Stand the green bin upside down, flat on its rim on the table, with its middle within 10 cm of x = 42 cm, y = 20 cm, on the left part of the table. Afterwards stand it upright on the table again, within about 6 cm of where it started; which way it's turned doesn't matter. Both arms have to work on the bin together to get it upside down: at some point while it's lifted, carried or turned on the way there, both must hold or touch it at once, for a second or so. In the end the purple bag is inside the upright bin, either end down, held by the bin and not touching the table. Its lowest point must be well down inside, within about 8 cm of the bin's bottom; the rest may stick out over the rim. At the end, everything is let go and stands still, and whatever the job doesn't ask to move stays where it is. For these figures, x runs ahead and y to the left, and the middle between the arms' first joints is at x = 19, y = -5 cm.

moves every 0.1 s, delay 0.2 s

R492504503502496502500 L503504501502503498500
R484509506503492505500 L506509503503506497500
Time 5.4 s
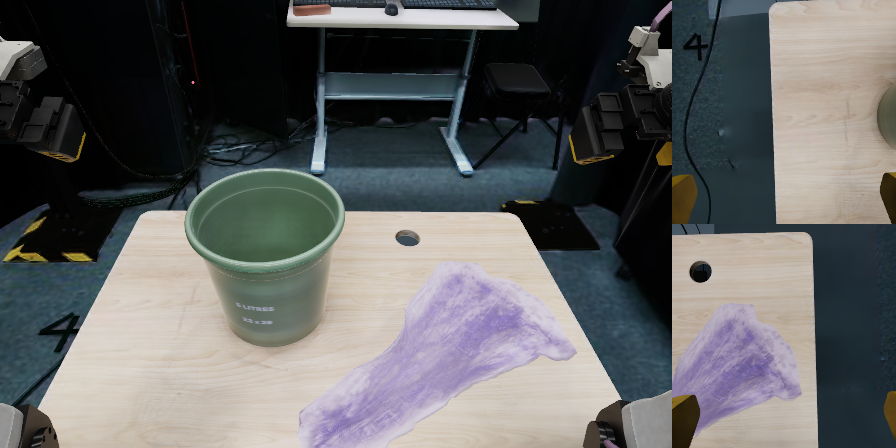C540 R591567361498587549600501502094 L415568359500589545600500499095

R472515510505487508500 L511514505506511494500
R462515514509482511500 L514514507510514493500
R469507512509485509500 L512505507511512494500
R468505513511484510500 L514504509513514494500
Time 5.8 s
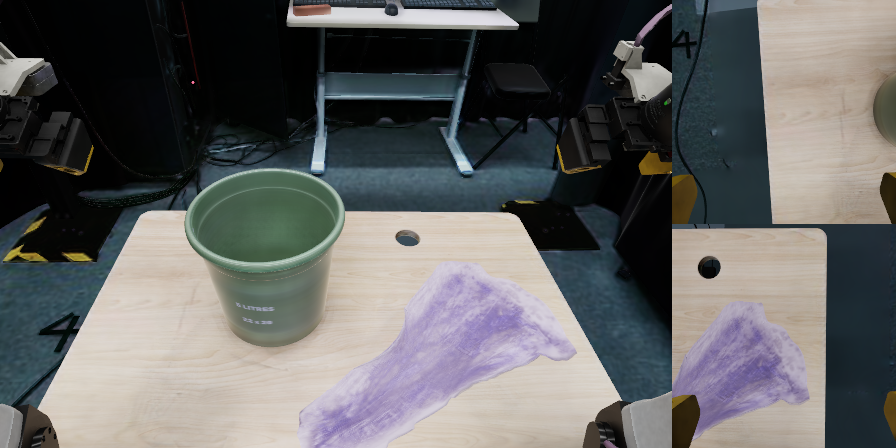C540 R588572363492587548600505508094 L416574359505590544600497495095

R464505516513482511500 L515505512515515493500
R469505511510485510500 L512504509512513494500
R466505512510483511500 L514505510513514494500
R464505514512482512500 L516505511515516493500
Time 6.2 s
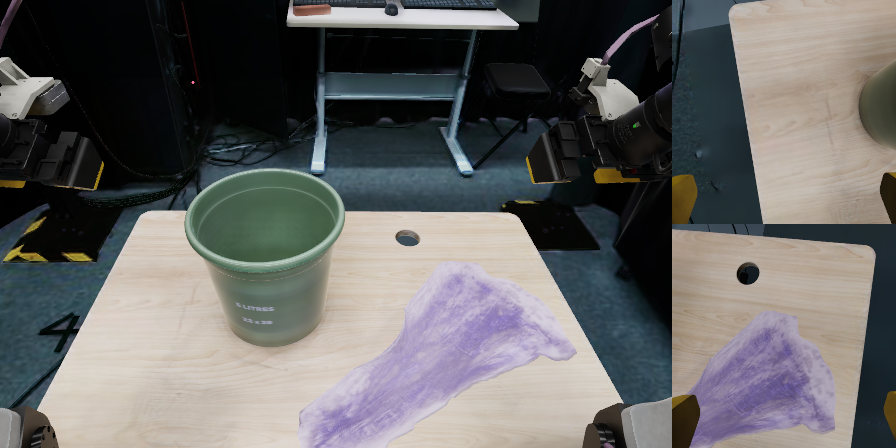C540 R579578366477583551597513523094 L420579360516586548598491484095

R456511514513479514500 L518511510516518492500
R453513514513477515500 L519511510516519491500
R453509515515477515500 L520509511518519491500
R454507515516477515500 L521508510519519491500
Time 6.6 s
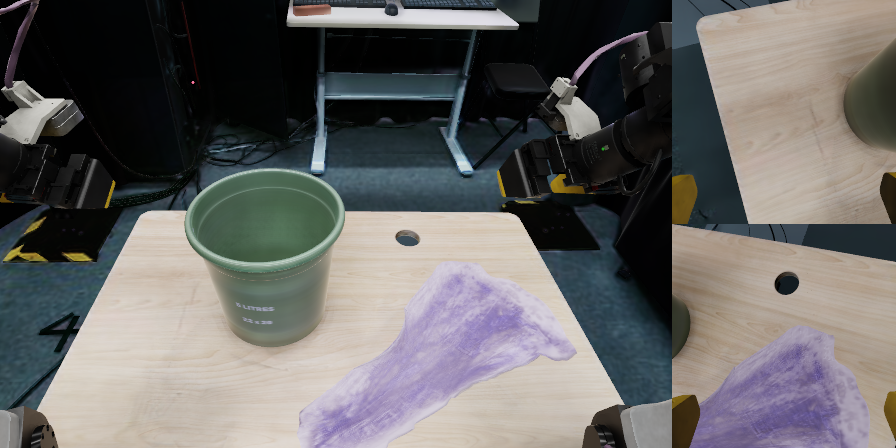C540 R569585370461576551590521538094 L423586361529581552595485472095

R454509514516476516500 L521508509520519491500
R454511513515476516500 L521507508520519491500
R455511511515476516500 L520507508521519491500
R455510510515476516500 L520507507521520491500
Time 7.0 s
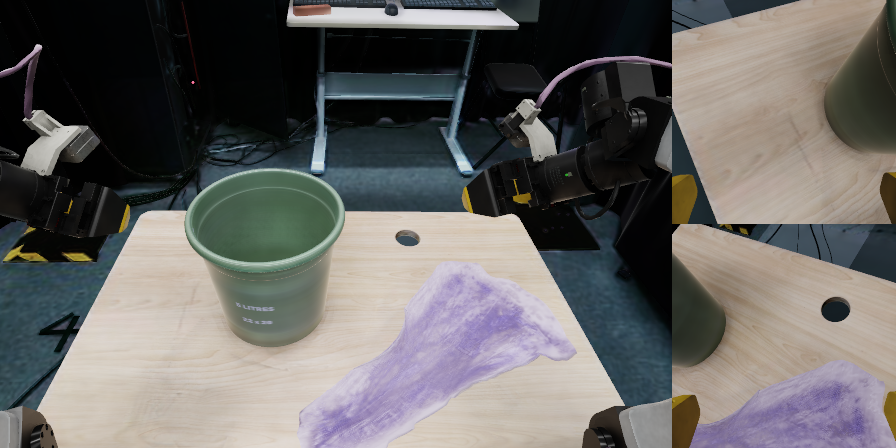C540 R557591373441565548577527558094 L428594362544572554587479456095

R456509507516476516500 L520508506521519490500
R457509505516476517500 L520509505520519490500
R458508502516476517500 L521511504519519489500
R458508501516476517500 L521510503520519489500
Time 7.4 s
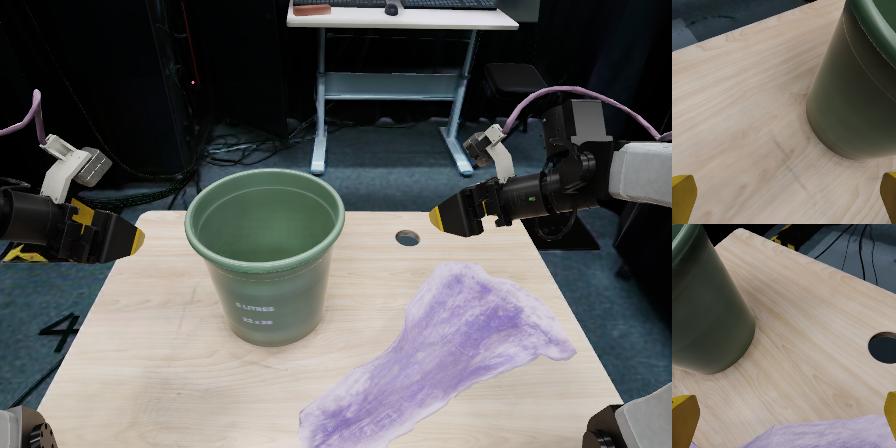C540 R545599376424551540559529575094 L433600363558560554577479440095

R459507499516476517500 L521510501520518489500
R460508497516476517500 L521509499521518489500
R462508495516476517500 L522508499521518489500
R464508493516476516500 L523508498521518489500
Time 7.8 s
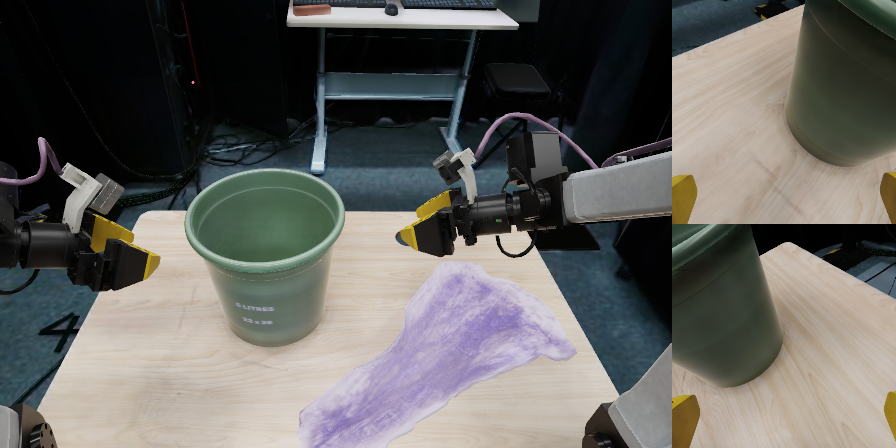C540 R533606377411536527538528588094 L439608362572548551565479427095

R465509490516476516500 L524507497521518489500
R468508489516477515500 L524505496520518489500
R477502491513482513500 L519500498517514491500
R481498493512484511500 L517498498516512492500
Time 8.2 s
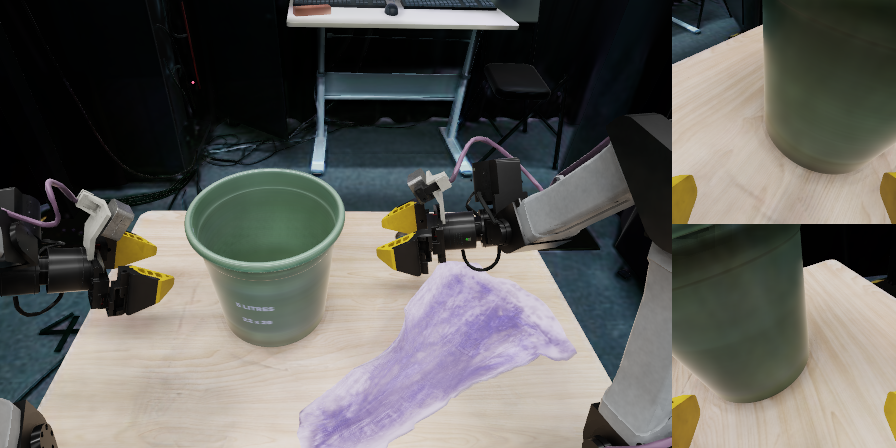C540 R522614376403522511515520597094 L444615361582535545552483416095

R483496495511486510500 L515497497514511492500
R483498495509487509500 L515498496512510492500
R485501494506488507500 L513499496510509493500
R489500495505490506500 L511497495508508494500
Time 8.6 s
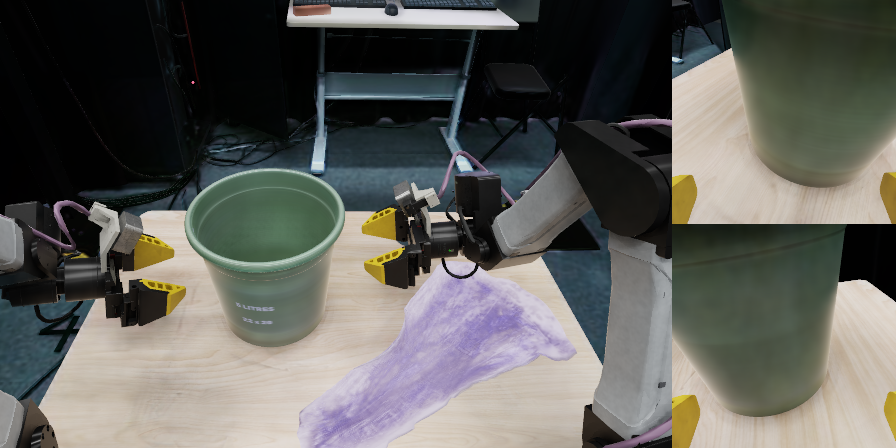C540 R516616375401513499500510599094 L449617361588526539543491410095

R491498496504491505500 L510496496507507494500
R491500496504492505500 L510497496506507494500
R491502495503492504500 L510497497506507494500
R490504495502491504500 L510498496505507494500
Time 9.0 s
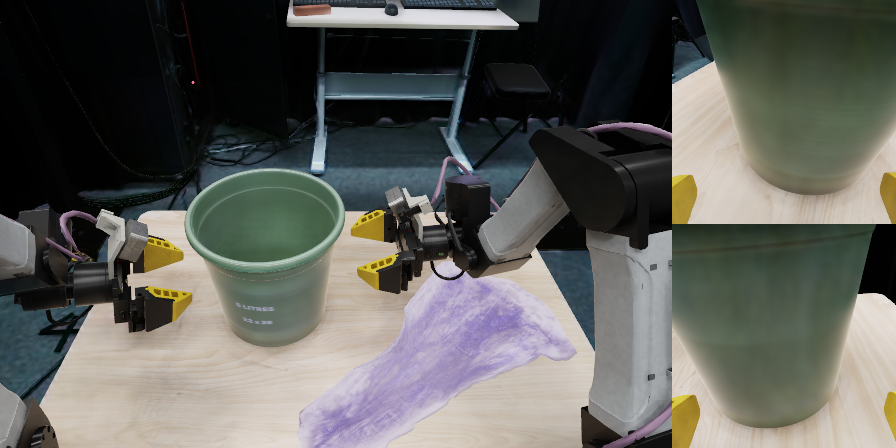C540 R513617374401508492493505600094 L451619361591522535537495407095

R492502496502492503500 L508498495505506494500
R494500497501494502500 L506496496504505494500
R497500497500496501500 L505495496503504495500
R498500498499497501500 L504495495502503495500
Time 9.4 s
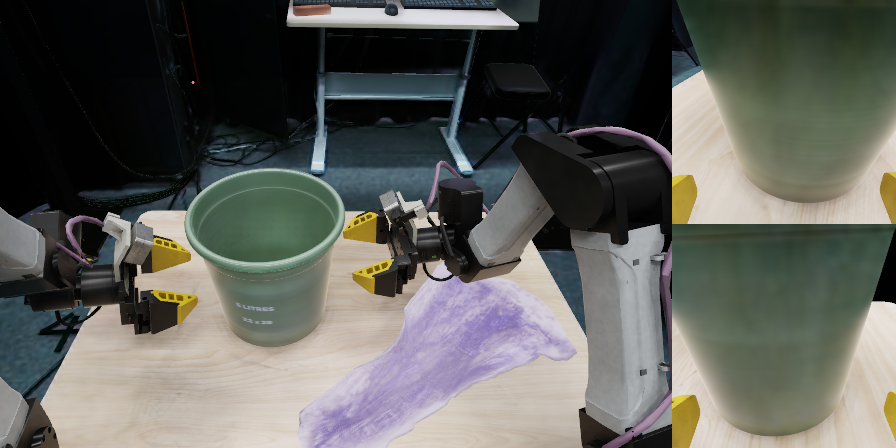C540 R511619373401505487487501599094 L453620361593519532534497406095

R498500498499497501500 L504495495502503495500
R498501498499497501500 L504495495501503495500
R498502498 L503495495500503495500
R498501498 L503496495499502496500
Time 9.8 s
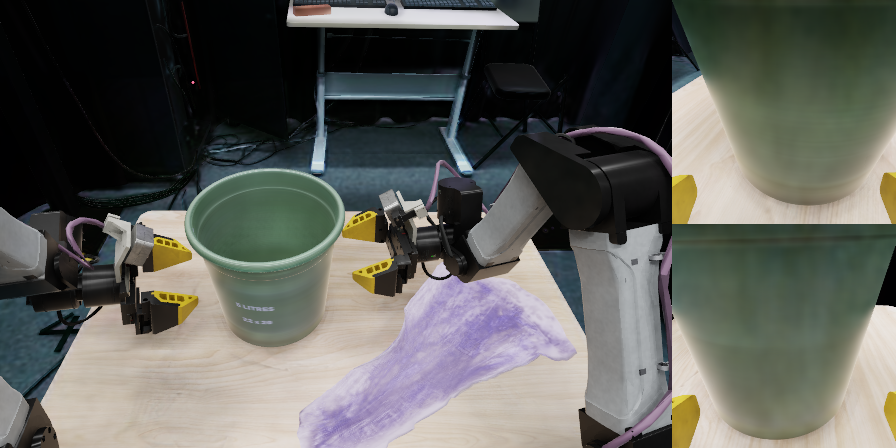C540 R510618373401505486486500599094 L454620361593518532533500405095

L502498496499502497500
L501499498
hold
hold
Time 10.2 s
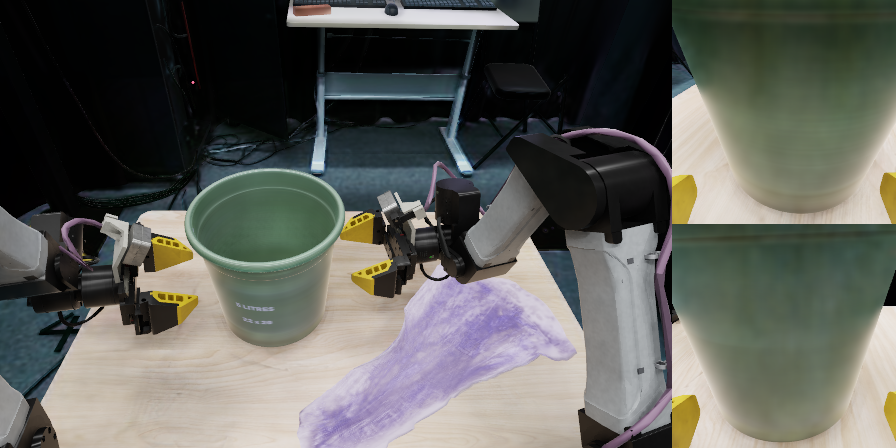C540 R510619372401504484484501599094 L454619360594514530531498405094

L500499502
L499498502
L499498503
L499498503
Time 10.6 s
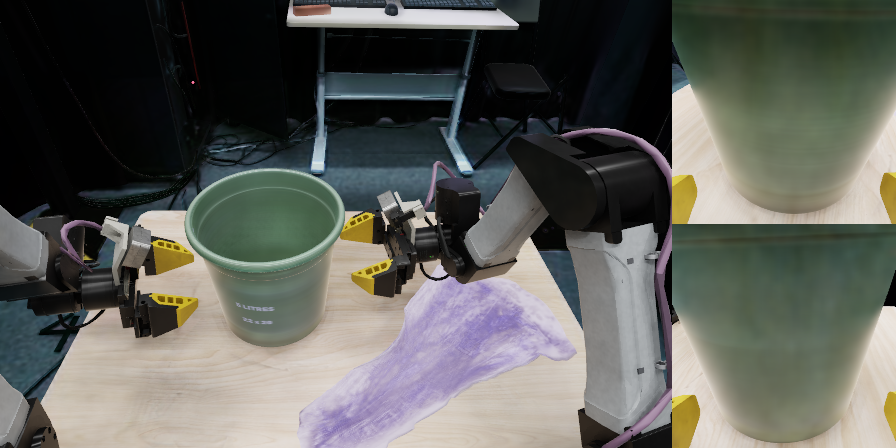C540 R510618372401504483484501599094 L455619359595514529530497405094

hold
hold
hold
R492500499500499500500 L506499502500502501500
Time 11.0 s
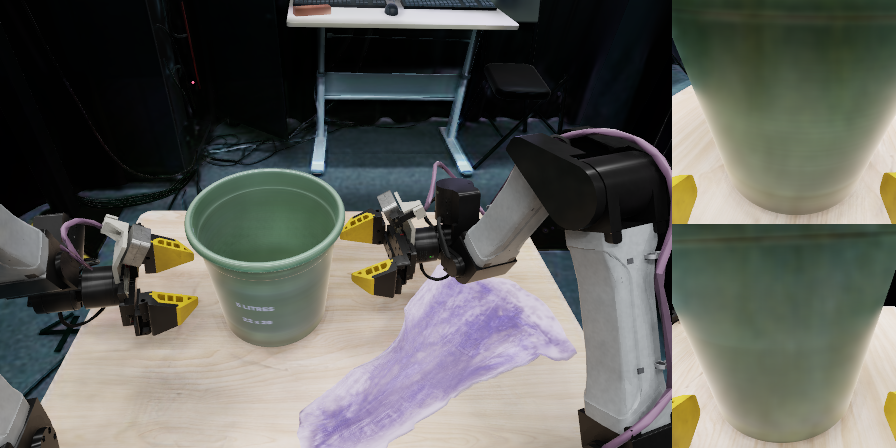C540 R510618372401504483484501599094 L454619360595514529530497405094

R484499496500497500500 L513499503500504501500
R477499494500496500500 L519498505500506502500
R475498494500496500500 L520499507500506502500
R480498496 L515500508501503502500
R485498498501500500500 L511501508
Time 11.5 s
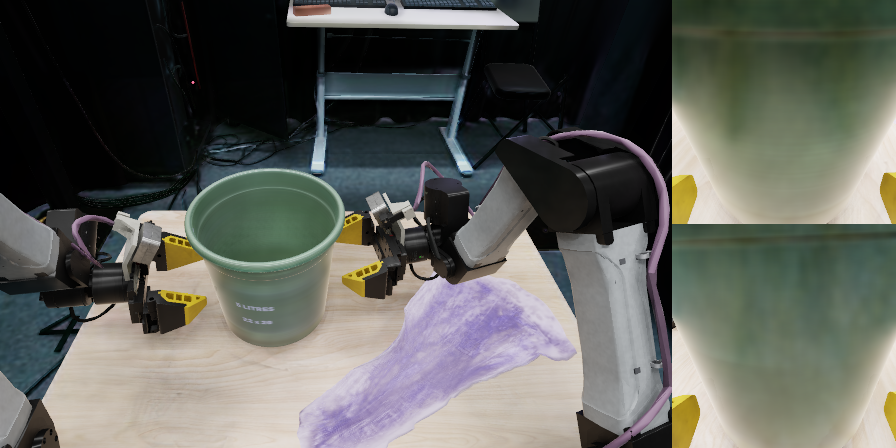C540 R505618370402504479479501598094 L459618359596513523524498403094

R489497498502500501500 L506501506502499502500
R489496495503499502500 L506502502502500501500
R488494492504497502500 L507501500503501501500
R487493490504496502500 L508500498503503501500
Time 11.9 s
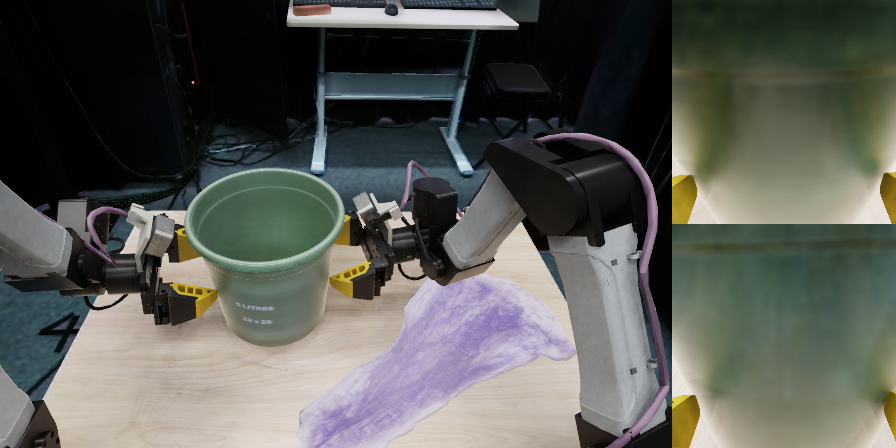C540 R501618370403504478478500597094 L462616362597513521521500402094

R487490488504495502495 L509498497503503500495
R486486487505495502495 L509496496504504500495
R487478486506494503495 L509490496505504499495
R487470486506493504495 L509484496506504499495
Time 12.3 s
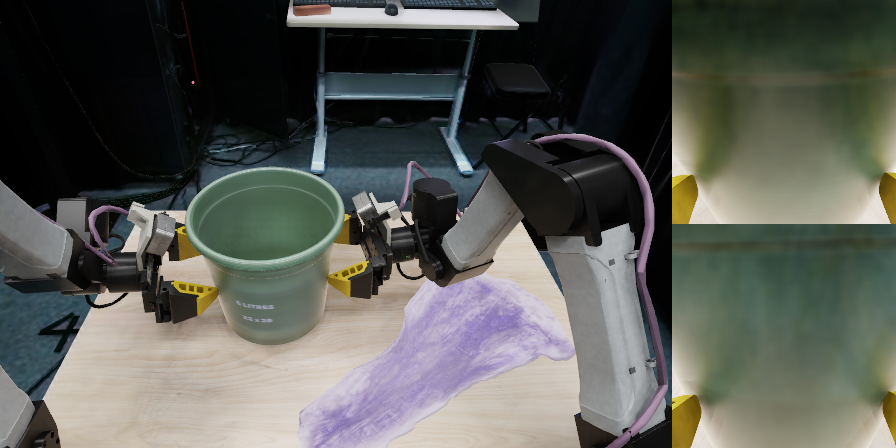C540 R501618371402504479479500598093 L462616362597514522522501402093

R487457486506493505495 L510472495506504498495
R487444485506493506495 L510460494507504497495
R488435485504493506495 L511453494504503495495
R488432484500492505495 L512451493500503494495
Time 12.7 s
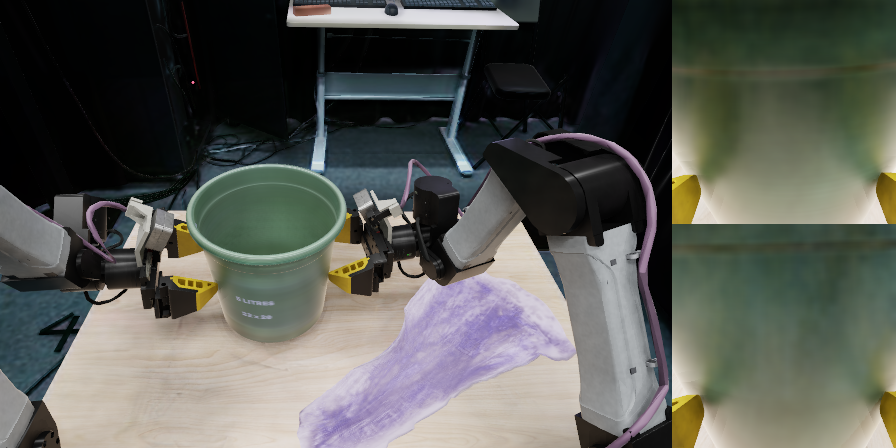C540 R501616371402503479479500598090 L462613362597513523523501403090

R488436483492492503495 L512456492492503492495
R489440483486493501495 L513459492485502491495
R489447482481493499495 L513466492480502491495
R488450481479494498509 L513470492477502490495
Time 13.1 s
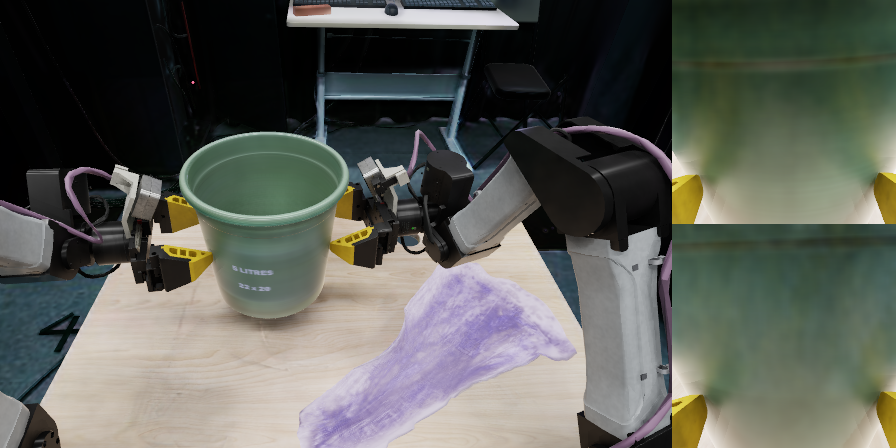C540 R501602372402499478478505597086 L462599363597507524524498403088

R488454482478494497500 L513475492476501490495
R488458482478494497495 L513479492477501490495
R488463482478494497495 L513483492477501491509
R488466483479495496495 L513486493478501491495
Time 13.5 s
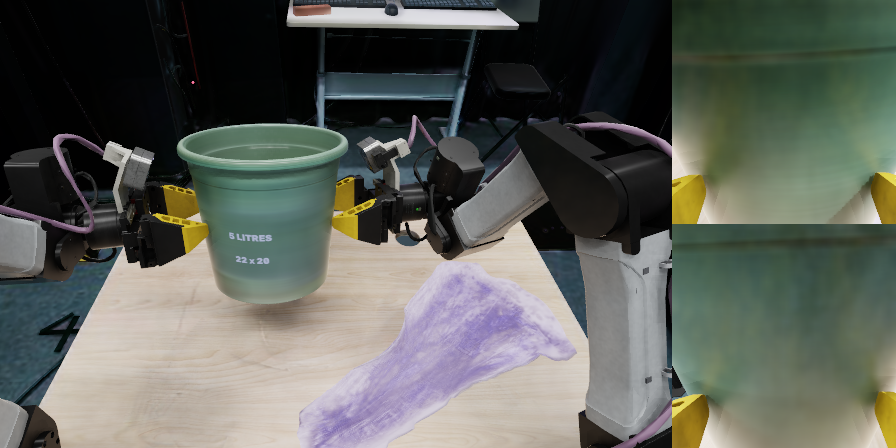C540 R502595371403497477477531592085 L463591362597504525525473407085

R487470483481495497495 L513489493480501492495
R487472483483496497495 L513491492482501493495
R486475484490496499495 L513494492489502495495
R485476484496497501495 L513495492495502497495
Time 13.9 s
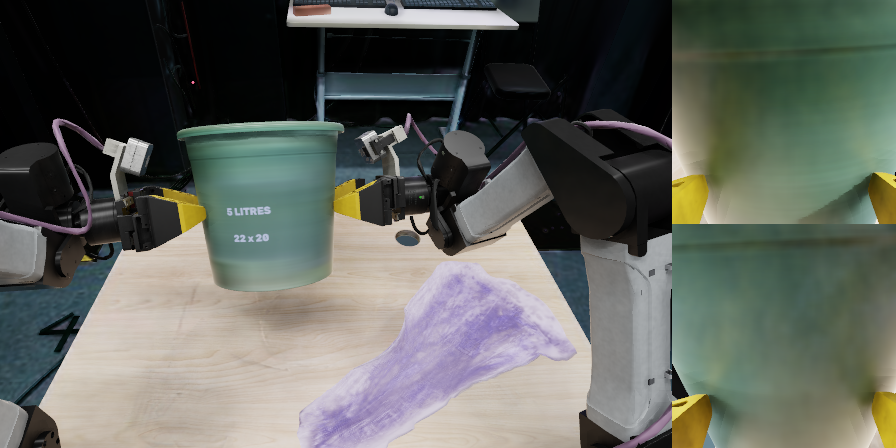C540 R502592371403496477478554581082 L463588362597501526523449417083

R485477484500497502495 L513495492499503498495
R485478484503497502495 L513496492501503499495
R485478484504497503495 L513497492502504500495
R484479484504497503495 L514498492502504500495
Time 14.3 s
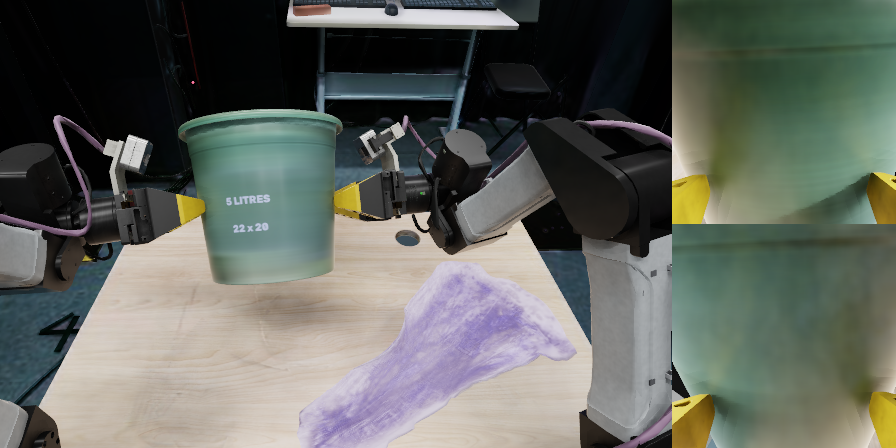C540 R503591371403496476479562575079 L463588362596501527522441422081

R484479484505497503495 L514498491503504500509
R484479484505497503495 L514498491503504500500
R484479484505497503495 L514498491503504500500
R484479484505497504495 L514498491503504500500
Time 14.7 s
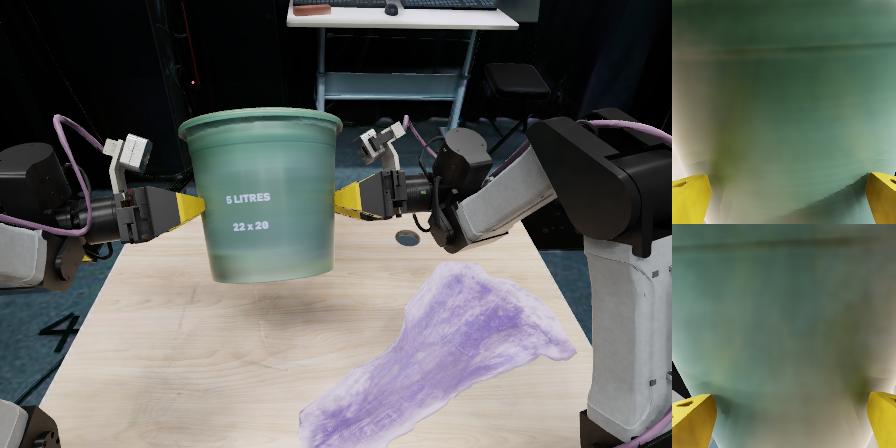C540 R503591371403496477479563575076 L463587363596500528523441423080

R483479484505497504495 L514498491503504500500
R483479483505497504495 L514498491503504500500
R483478483500497502495 L513499490498504498500
R483477483495497500495 L513499490493503497500
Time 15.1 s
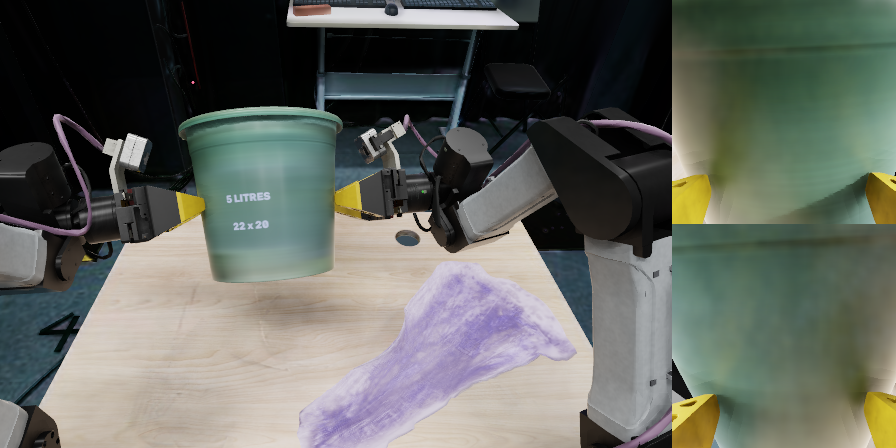C540 R503591371403496477480564574074 L463587363596500528523440423080

R482477482488496498495 L513498489486503494500
R482478482483497497509 L513497488482503492500
R481478482480497496500 L512497487479502491500
R480479482478497495500 L512496487477502491500
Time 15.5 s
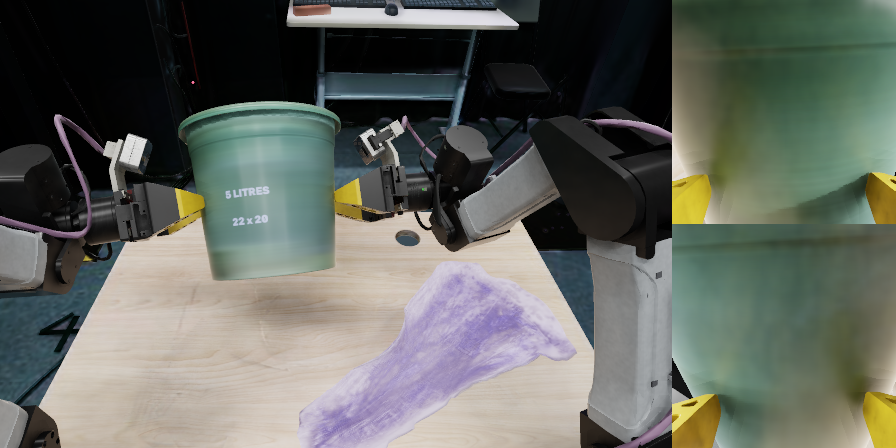C540 R503590371403496476481571568073 L463587362596500529521433429080

R479480481478497495500 L511496487476502491500
R478480481479497495500 L510496486476502491500
R477481481479497495500 L509497485476501490500
R475483480479497494500 L508498486475501490500
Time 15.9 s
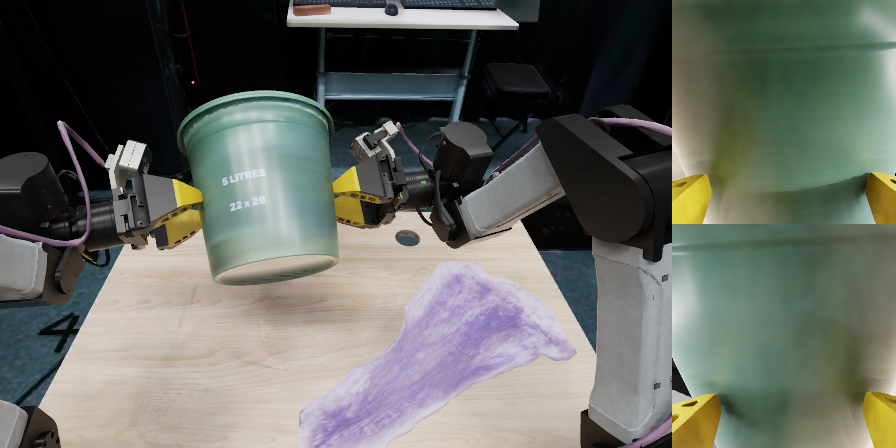C540 R503589370403497476486586548073 L462587361595499532517416448080

R474483480479497494500 L506497485475500490500
R473482480480497494500 L505495485475500490500
R471483479480496494500 L504495485475498490500
R471484480479495493500 L503495486475498489500
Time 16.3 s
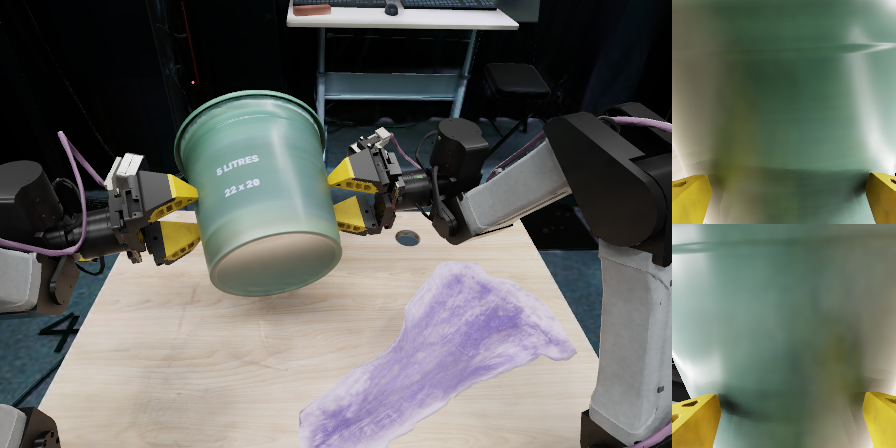C540 R502589370403498477492596525073 L461588360593499536510405471080

R470486478479495492500 L502495486474497489500
R469486477478494492500 L502495486475497489500
R468487475478494491500 L501494485476497489500
R467488475477493490500 L499494486476496490500
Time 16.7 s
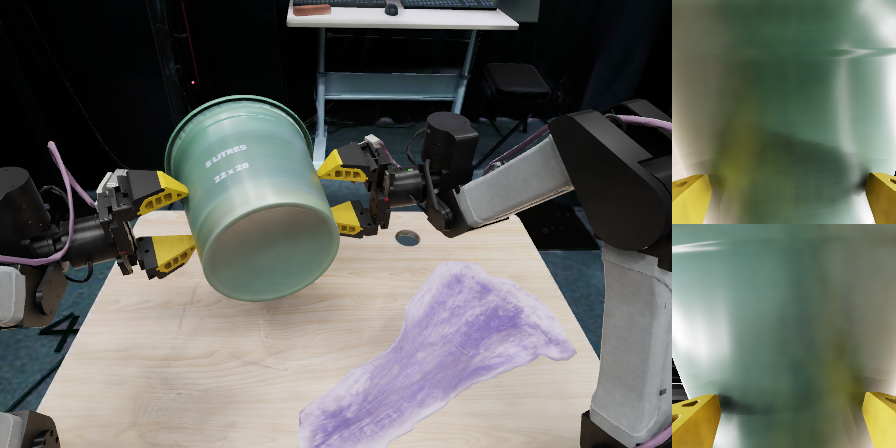C540 R499588370403500477498600505073 L460588358591500542503400494080

R466490473476492489500 L498494486476496490500
R466491472476491489500 L498494486477496490500
R465493471476490488500 L498494486477496490500
R465494470476490488500 L497494487477496490500
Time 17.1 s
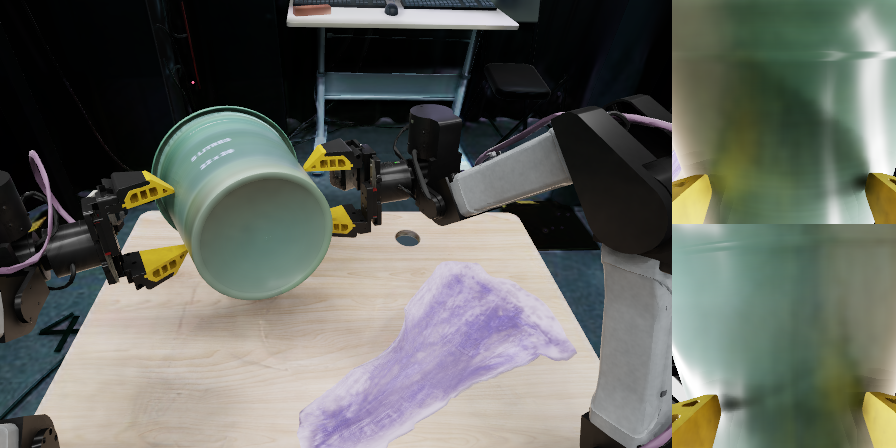C540 R495587370403503475508597478073 L456587354586503550492403521080

R464495469477489487500 L496494488476496490500
R463496469477488487500 L495495489475496490500
R463498467476487487500 L494497489474496490500
R463498465476487487500 L494499489474496490500
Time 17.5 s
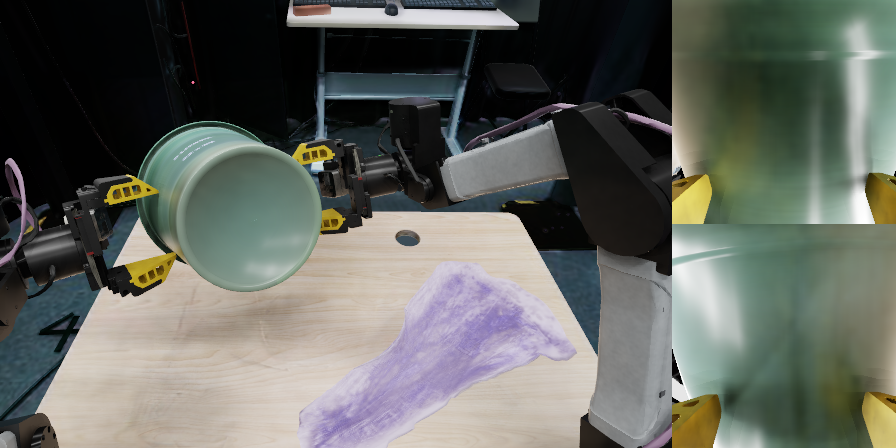C540 R490587370404507472519588456072 L453586351583508556481411541079

R464497463476487487500 L495501489474497489500
R465496462477486487500 L495502490475497489500
R465494461477486487500 L495501490476498489500
R466493459477486487500 L495499489476499488500
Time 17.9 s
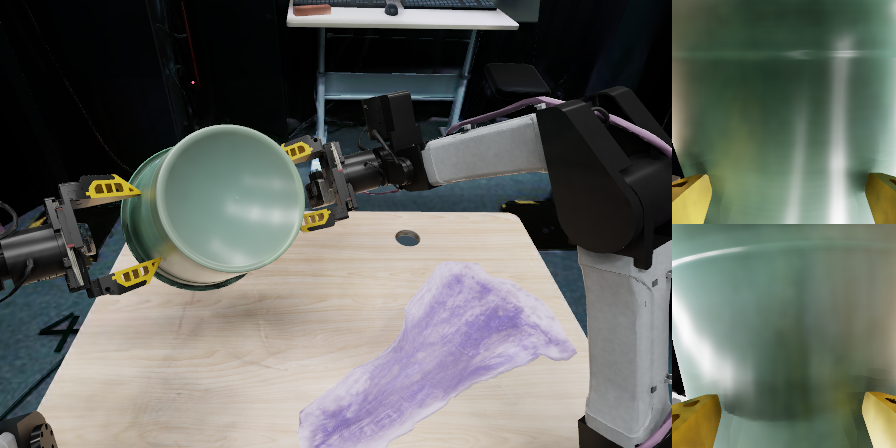C540 R484588371406511468530572437072 L448586350578516560469426560079

R467495458477486486500 L495502489476499487500
R468497456477487486500 L496504488476499486500
R469501456476487485500 L498508488477500486500
R470504455476488485500 L499511488477501485500
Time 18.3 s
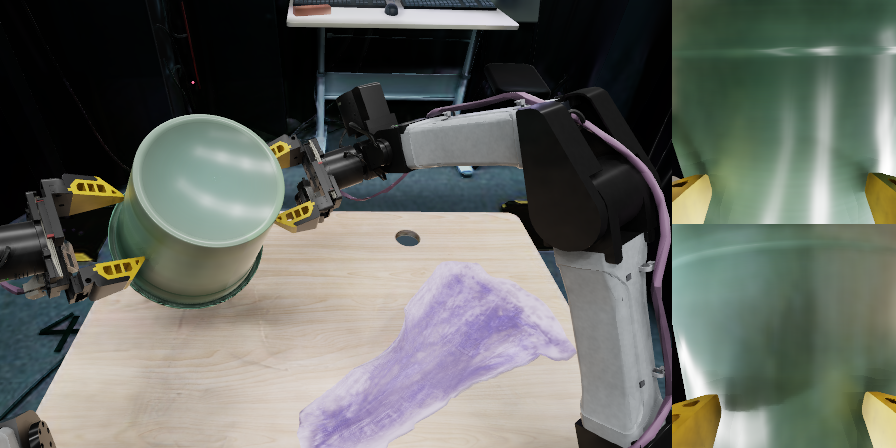C540 R479589371408516463540553425072 L443587349575524561458447573079

R471507456477488485500 L500514488478501485500
R472509456478488485500 L501517488479501485500
R474511457480489485500 L502520489481501486500
R475513457481489486500 L503522491483502487500
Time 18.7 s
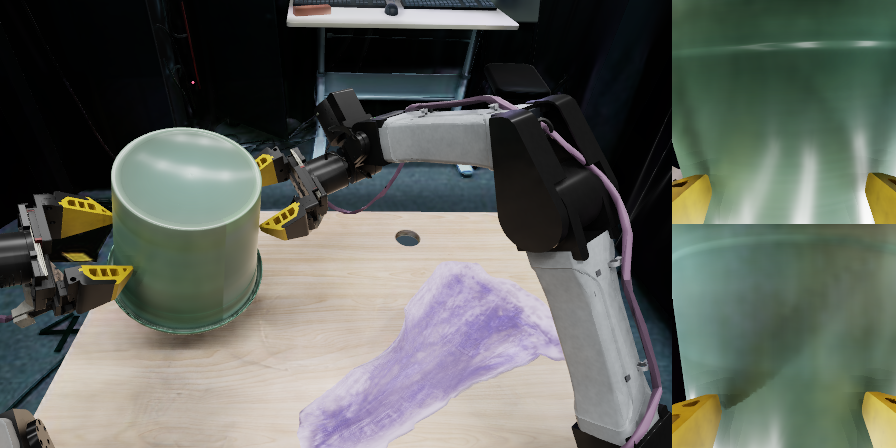C540 R475595370412522458547529417072 L439593348576530557449473582079

R477513458486489489500 L504522493488502490500
R478512459489490493500 L504521495492502493500
R478509460494490497500 L506519494496502494500
R478508461497490500500 L507518495497502494500
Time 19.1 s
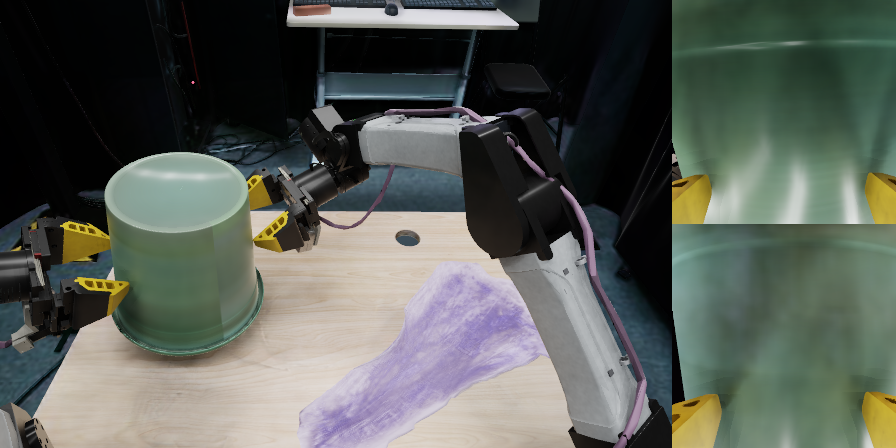C540 R472603369416528453550508414072 L437601347578533553447490584079

R478508462498490501500 L507518495498502495500
R478509462498489502500 L508518495498501495500
R479511462499489502500 L509517494498501495500
R479513462499490502500 L509517494498501495500
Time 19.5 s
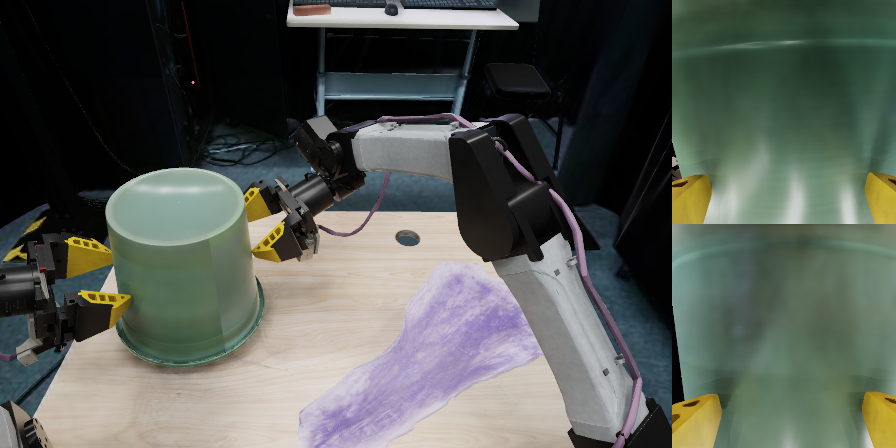C540 R471608369417532454550505414072 L436607347578534552447494584079

R480510462499490502500 L509515495498502495500
R480509462499490502500 L510514495498502495500
R480506463498490503500 L510512495499502495500
R481509462498490502500 L510511494499502496500
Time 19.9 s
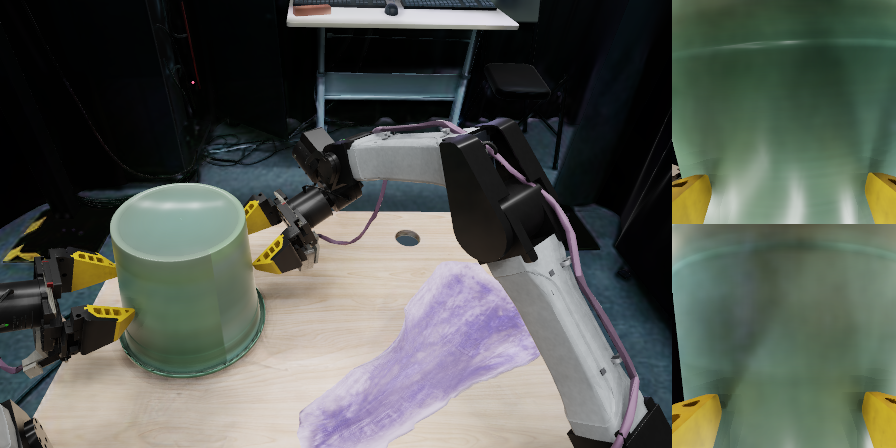C540 R471613369418534454551504414072 L436613347578535552447494584079

R484509466498491501500 L510508493498502496500
R487509470498493500500 L510506493497501497500
R492512475497494498500 L509505491496501497500
R497514480496496496500 L509506489494501498500
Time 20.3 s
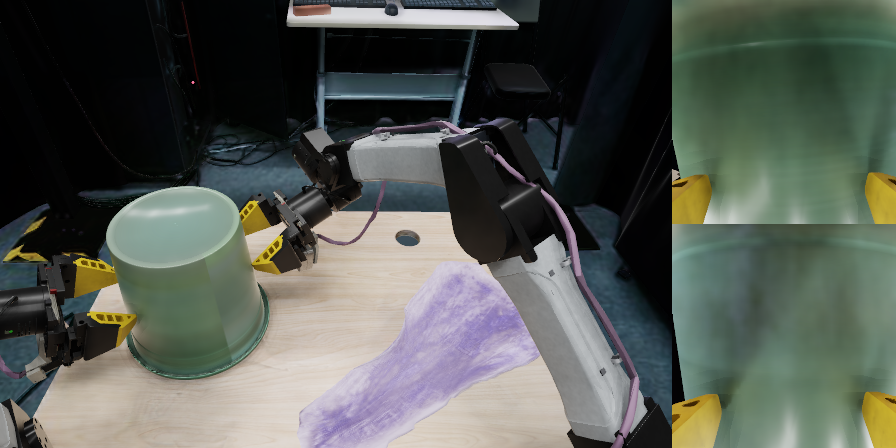C540 R471613369418534454551505414072 L435615347578535552446494584079

R503515484496497495514 L505505486493501498514
R507515487496497494508 L502504484492501498500
R510516491496498494500 L500504483492501498495
R510514494496499494500 L500504486493501499495
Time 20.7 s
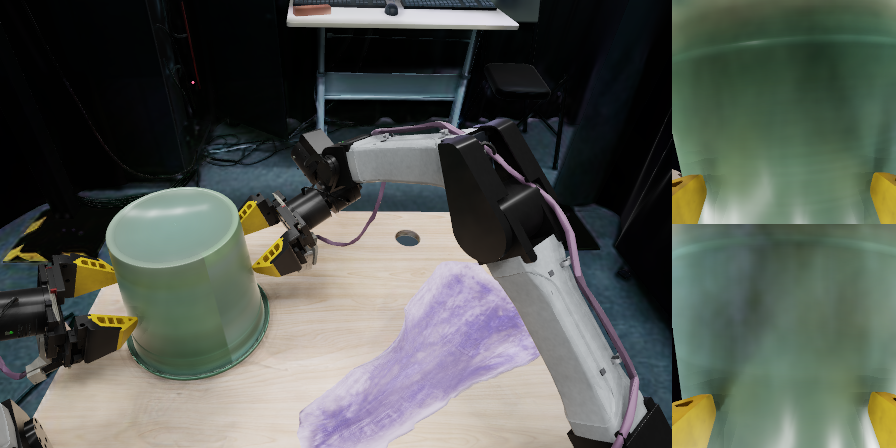C540 R471614368418534453551505414081 L436615346578535551447495585089

R511511498497500496514 L498504487494501499506
R512506501498500497514 L497504488494501499510
R513505502498500498508 L495504488494501499500
R511505501498500498500 L498503489495501500500
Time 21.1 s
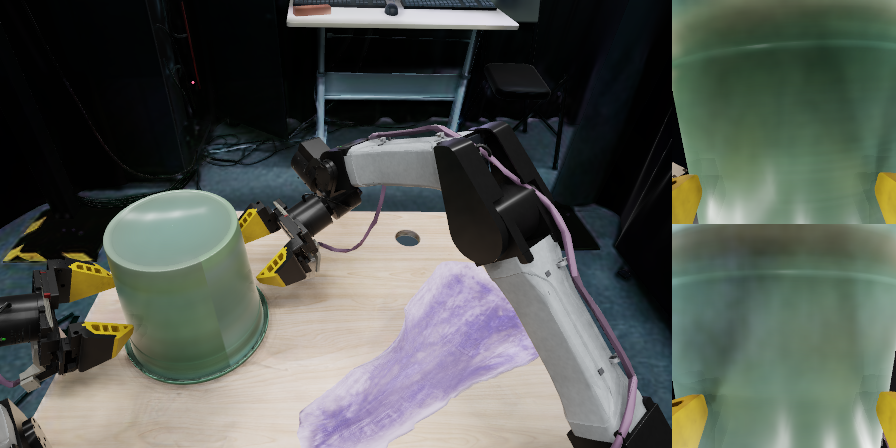C540 R472617366420535451553502415090 L435616344579535551447497585091

R512504505 L498502488495502500500
R513502506 L498502487495502499500
R513502506 L497503487494501499500
R511501504 L500503488494502498500
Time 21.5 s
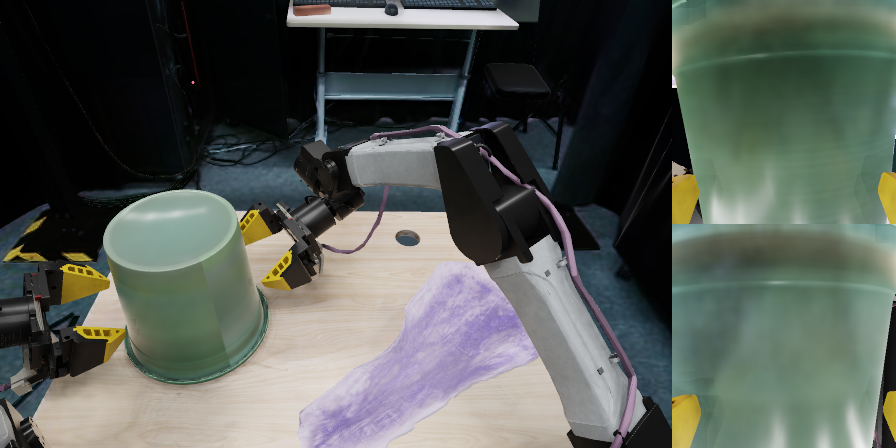C540 R473618366421536451553501415094 L432616343578536551447496584093

R509501502 L503502489494502498500
R507501500 L504501491494502498500
R506501500 L504501491494501498500
R506501501 L504501492494501498500
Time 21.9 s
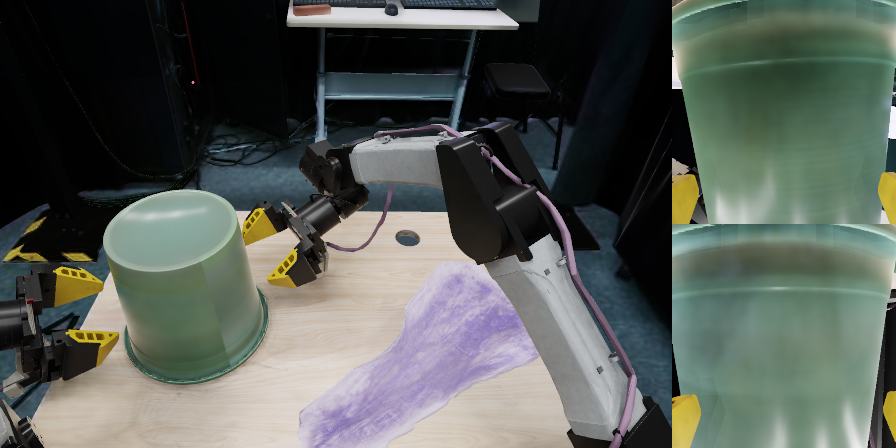C540 R475618367421536451553501415094 L431616342578536551447496585093

R506500501 L504501492494501498500
R505500501 L503501493495501498500
R503500501 L502501495496500499500
L502501497
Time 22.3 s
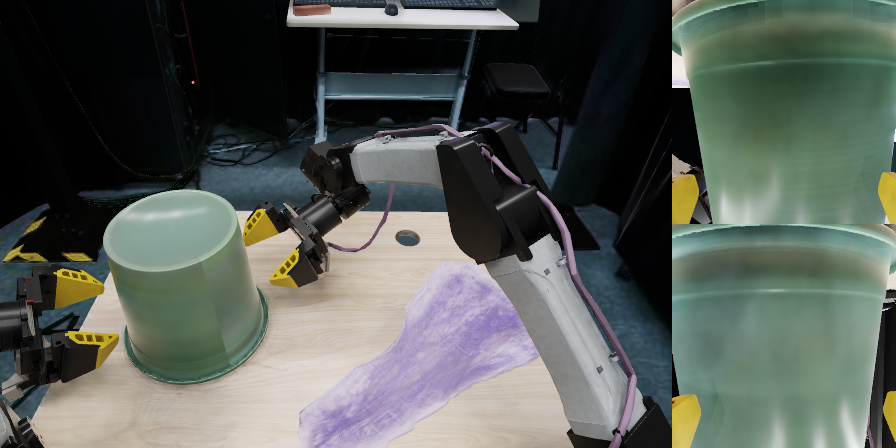C540 R476618367421536451553500415094 L431616341579537549448498585093

hold
hold
hold
hold
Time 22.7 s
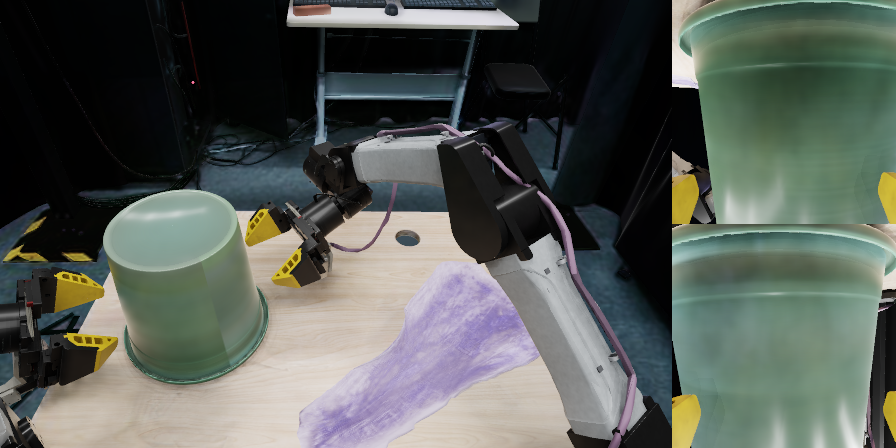C540 R477618367421536451553499415094 L431617340579538548448500585093

R494499499 L504500505
R488499497 L508500511500501500500
R482499496 L510500517
R480499497500502501500 L509499521502500500500
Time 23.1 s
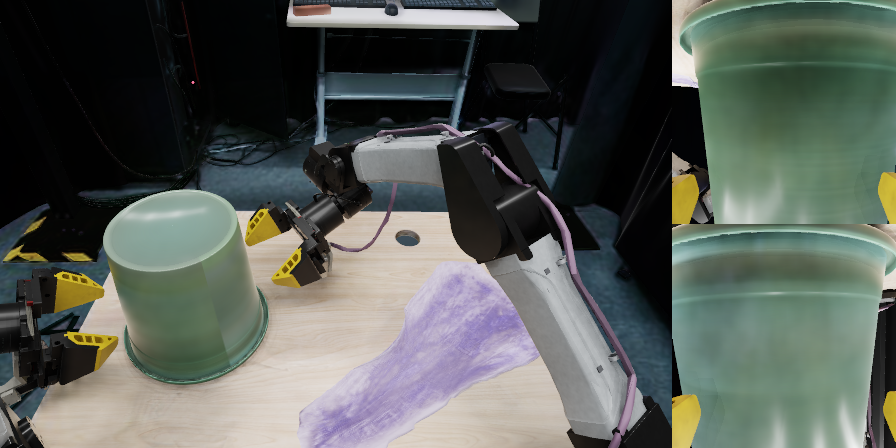C540 R476618367421536451553499415094 L432617340579538548447502585093

R478498493500500501500 L506498519503498499500
R480498490500499502500 L504497517504498498500
R483496487500498503500 L502495514506498497500
R485495486501497504500 L502494512507498497500
